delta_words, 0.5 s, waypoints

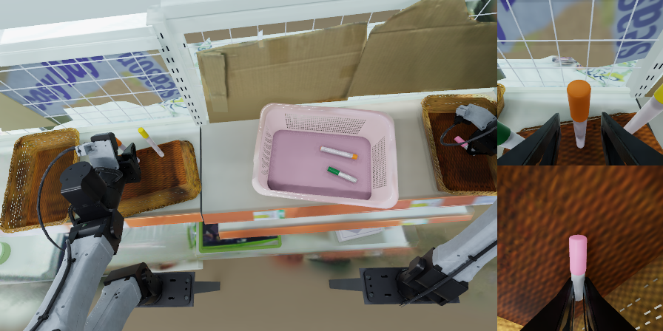R 551 740 334, -2 100 -1, 79 2 61, 12. L -357 614 306, -10 37 92, 99 0 11, 43. Camera 760, -7 92 38, 100 7 0

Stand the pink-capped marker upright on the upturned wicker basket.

R right 1 up 13 away 1 tipaway 0 close 11 L right 29 up 19 near 46 tipaway 1 cw 5 tipright 2 open 1
